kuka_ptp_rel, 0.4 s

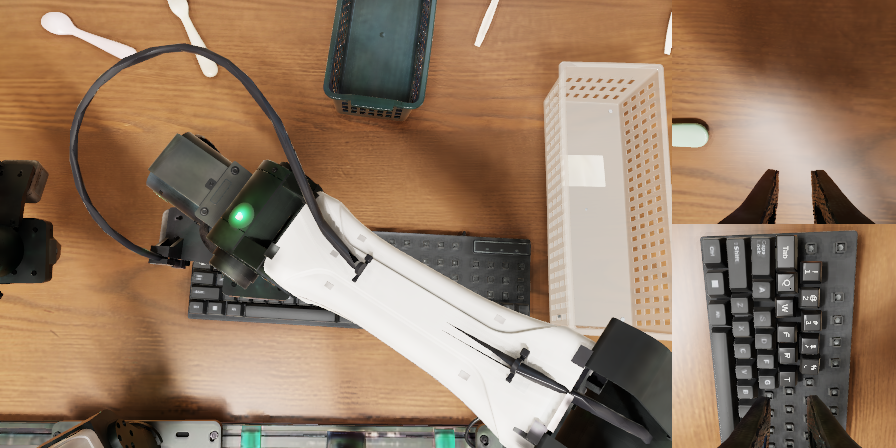R joints 56 113 90 -56 -7 -31, 223 107 113, 1 22 -98, 100 -5 -1, 19. L joints 27 81 51 -50 5 28, 230 359 92, 16 0 -99, 0 -100 0, 18. Camera 133 3 719, 21 2 -98, 1 -100 -2

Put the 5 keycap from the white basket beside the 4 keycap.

END
